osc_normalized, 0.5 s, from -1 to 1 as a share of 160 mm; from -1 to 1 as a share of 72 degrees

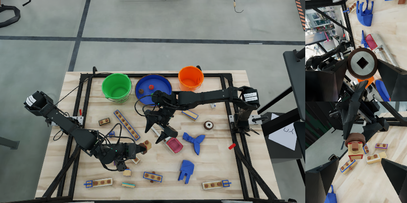R -86 21 205, -70 54 -47, 71 60 -36, 77. L -142 72 202, 12 -88 -45, 21 47 -86, 51. Camera -297 9 1021, 43 1 -90, -1 -100 -2

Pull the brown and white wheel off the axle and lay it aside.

[-0.022, 0.005, 0.019, 0.023, -0.004, 0.014, -0.88, 0.000, 0.000, 0.000, 0.000, 0.000, 0.000, 0.10]
